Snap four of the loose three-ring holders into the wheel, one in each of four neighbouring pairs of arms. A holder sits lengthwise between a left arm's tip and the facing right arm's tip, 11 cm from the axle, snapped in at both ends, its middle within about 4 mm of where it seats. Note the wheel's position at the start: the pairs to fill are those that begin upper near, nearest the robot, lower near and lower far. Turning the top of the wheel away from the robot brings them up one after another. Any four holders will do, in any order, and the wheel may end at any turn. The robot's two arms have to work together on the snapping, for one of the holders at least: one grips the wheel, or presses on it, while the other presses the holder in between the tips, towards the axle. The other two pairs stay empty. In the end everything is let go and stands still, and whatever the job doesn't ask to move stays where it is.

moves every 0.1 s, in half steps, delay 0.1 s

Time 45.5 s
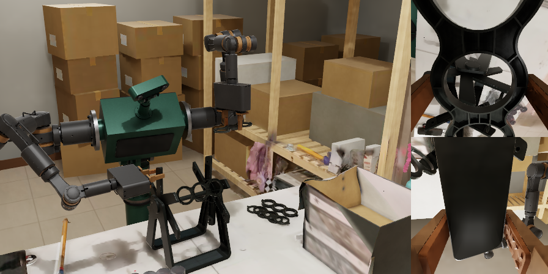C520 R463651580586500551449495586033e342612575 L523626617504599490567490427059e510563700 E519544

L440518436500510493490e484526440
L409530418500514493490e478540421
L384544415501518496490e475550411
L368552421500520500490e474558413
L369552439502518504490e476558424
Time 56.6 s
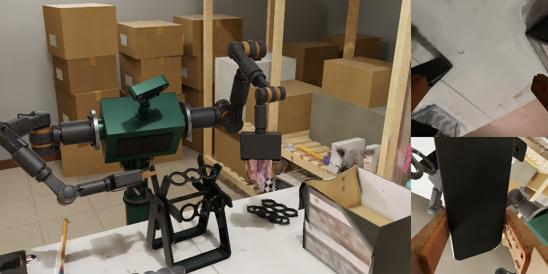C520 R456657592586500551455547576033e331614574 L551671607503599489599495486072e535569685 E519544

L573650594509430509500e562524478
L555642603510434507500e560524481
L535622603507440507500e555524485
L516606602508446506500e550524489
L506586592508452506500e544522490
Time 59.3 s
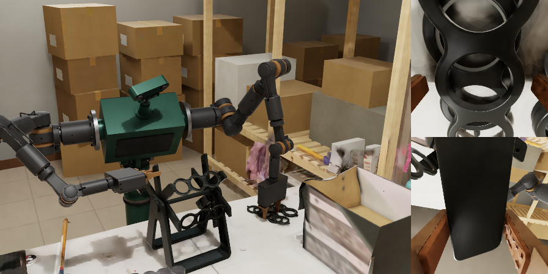C520 R460653586586500551450519584033e337612574 L566730647499600501572500569068e562585674 E519544

R505498489511500508500 L500502500500500500460
R505498489513500506500 L500502500500500500460
R508498489513500506500 L499502502500500500460
R507500490511500508500 L499502502500500500460
R505502493507500505500
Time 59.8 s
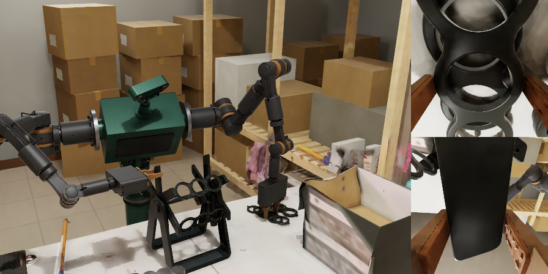C520 R462652583586500551449507586033e339612575 L566730647499600500573500569059e563585674 E519544

R503502495506500502500 L500498500
R503502495505500503500 L500492500
R503500495505500503500 L502492501
R503500495506500502500 L501494498
R502502497 L500494500
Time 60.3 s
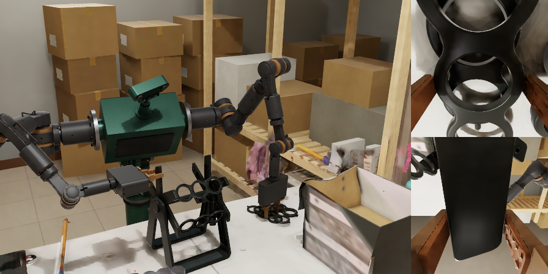C520 R462652582586500551449501586033e340611575 L567729647499600500573501569059e562584675 E519544

R501502496503500502500 L500494500
L500496500
R501502498503500502500 L500498500
R502502497 L500496500
L500496500
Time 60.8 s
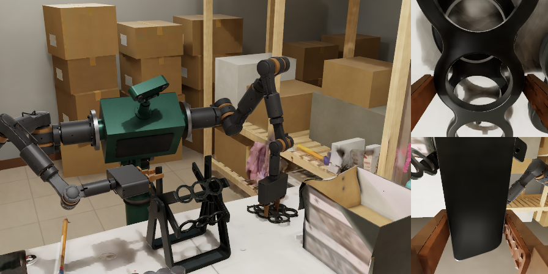C520 R463652581586500551449498586033e341612575 L566727647499600500573501569059e561583676 E519544

L500496500
R501502498503500502500
R502502497 L500498500
L500496500
R501500498502500501500 L500496500
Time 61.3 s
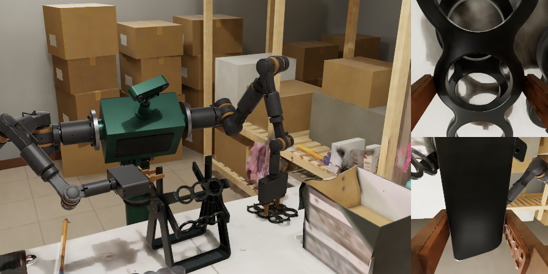C520 R463652581586501551449496586033e341612575 L566726647499600500573501569059e561582676 E519544

L500498500
R501502498503500502500 L502498501
L502498501
L500498500
hold
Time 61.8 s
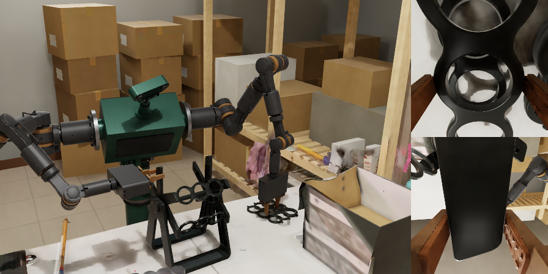C520 R463652581586501551449495586033e342612575 L567725647499600500573501569059e560581677 E519544

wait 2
L500488500
L498476499
L496456495500516500490
L493440493500532497490
L483420486498536496490
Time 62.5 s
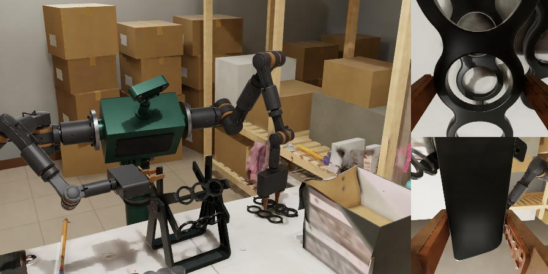C520 R463652581586501551449494586033e342612575 L565718647499600501578500562059e556576682 E519544

L475404480498536499490
L470402474498536499490
L466404468497536498490
L462408468497536498490
L460410467497536498490
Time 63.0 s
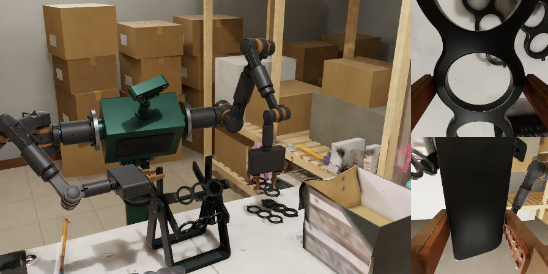C520 R463652581586500551449494586033e342612575 L558695642500600500594500535059e546566694 E519544

L460412467498538496490
L456412466500538497490
L454412465498536499490
L454412465498536499490
L454414465498536499490
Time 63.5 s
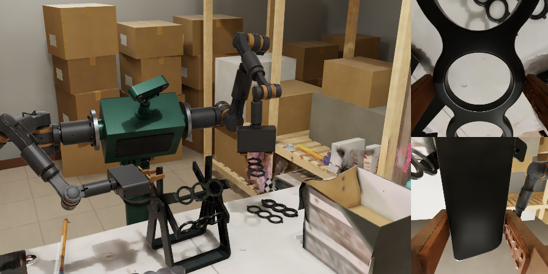C520 R463652581586500551449494586033e342612575 L546668633502600499600498496059e539562703 E519544

L454416465497536498490
L453414466497538498490
L453414466498538499490
L457414464498536499490
L457416467500536497490
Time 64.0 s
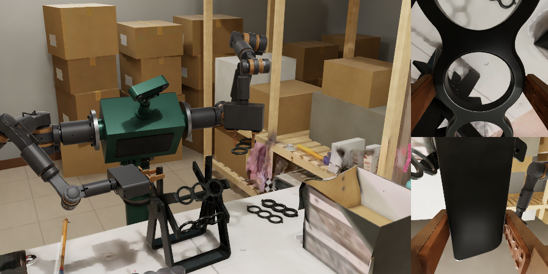C520 R463652581586500551449494586033e342612575 L533643624503600496592496461059e536562704 E519544

L463430473500536497490
L471440475498536499490
L482460484498526499490
L488476489498516499490
L493490495500508500490
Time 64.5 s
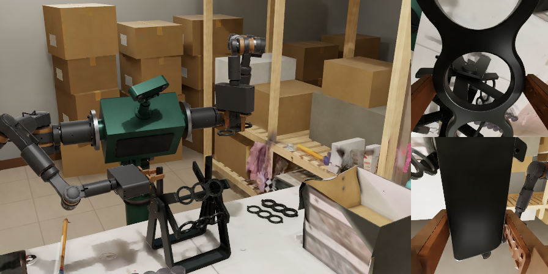C520 R463652581586500551449494586033e342612575 L525627618503600495577494436059e533563699 E519544

hold
hold
hold
L487502484e487506481
L451510445500508500490e452520444
L401524408500518497490e415540405
